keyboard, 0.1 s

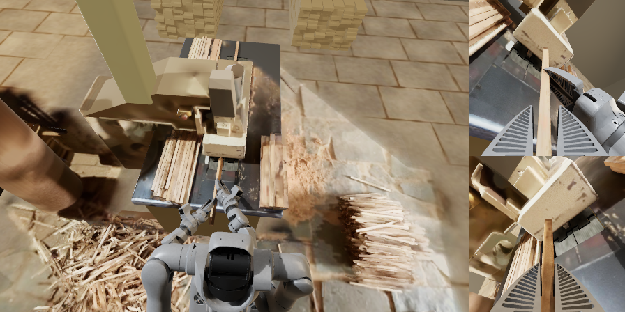R -61 1293 632, -33 40 86, 70 71 -6, 21. L -95 1283 505, 48 40 78, 70 -71 -6, 41. Camera 1426, 2 85 53, 100 -2 0

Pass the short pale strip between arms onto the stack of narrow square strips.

R> x10 L> d1 f2 w3 x6
